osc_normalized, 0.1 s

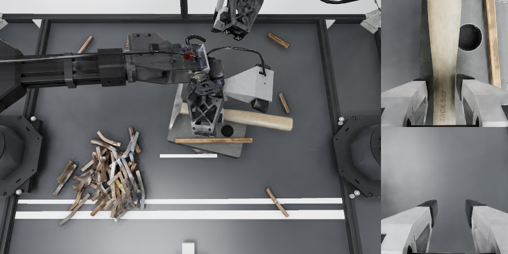R 291 -67 159, 7 50 -86, 99 -14 0, 27. L 77 -59 129, -3 -19 -98, -99 14 0, 23. Camera -131 -13 704, 29 1 -96, 0 -100 -1

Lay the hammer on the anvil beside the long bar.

[0.000, 0.000, 0.000, 0.000, 0.000, 0.000, 0.02, -0.002, -0.007, 0.003, 0.000, 0.000, 0.000, 1.00]
